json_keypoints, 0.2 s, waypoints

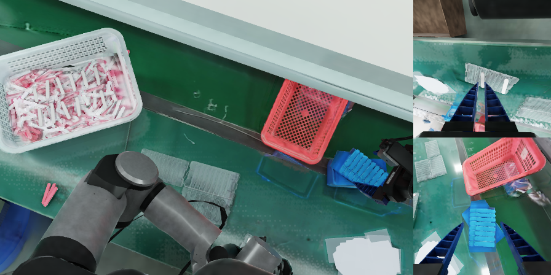R 480 -226 96, 16 57 -81, 96 -27 0, 85. L 206 -81 33, 20 -20 -96, -2 98 -21, 13. Camera 109 32 1129, 28 11 -95, 36 -93 0
{"right": {"points": [461.0, -294.2, 193.4, 429.5, -212.1, 96.3, 530.7, -240.2, 96.5]}, "left": {"points": [182.1, -57.5, 148.4, 205.8, -65.2, 29.9, 206.6, -97.5, 36.8]}}

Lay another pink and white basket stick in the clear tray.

{"right": {"points": [460.9, -294.1, 193.4, 429.0, -212.0, 96.2, 531.2, -240.1, 96.6]}, "left": {"points": [182.8, -57.1, 153.9, 208.0, -64.5, 35.6, 208.3, -98.1, 42.7]}}
